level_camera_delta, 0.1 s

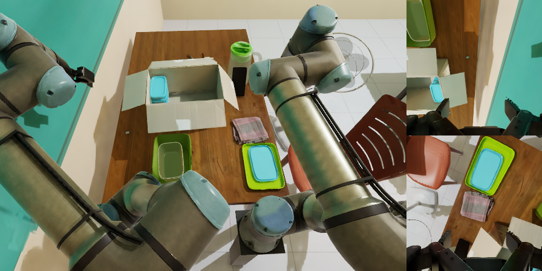R 253 595 604, -7 97 25, -90 5 -44, 88. L -399 514 547, -5 88 48, -100 -1 -8, 88. Camera 950, 0 83 56, 100 0 0

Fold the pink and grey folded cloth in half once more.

R501533508490480502500
